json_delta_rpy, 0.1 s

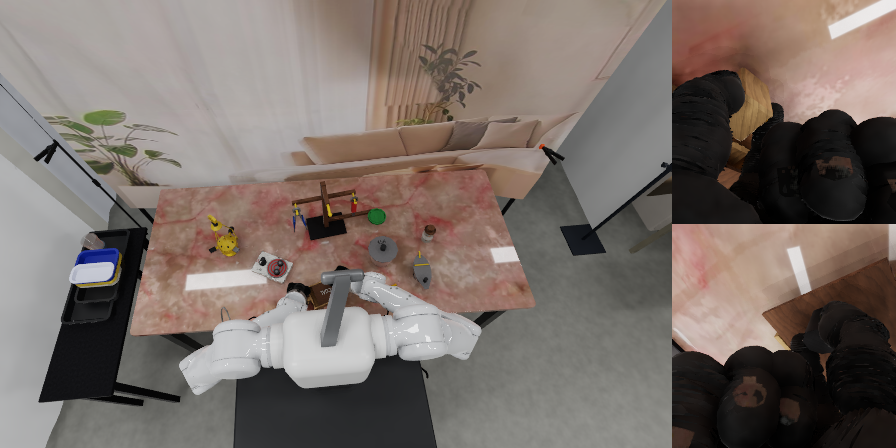R 325 -49 41, -11 13 -98, -77 -63 0, 17, tips 16 -130 196, 10 -162 195, 8 -122 129, 21 -120 123, 32 -118 111. L 276 100 21, -18 -26 -95, 95 22 -23, 22, tips -5 123 188, -7 163 190, -1 122 125, 9 123 120, 18 125 100. Camera -197 -17 1426, 50 -3 -86, -9 -100 -2

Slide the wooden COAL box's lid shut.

{"right": {"position": {"x": -0.9, "y": 3.1, "z": 0.0}, "grip": 0.02}, "left": {"grip": 0.05}}
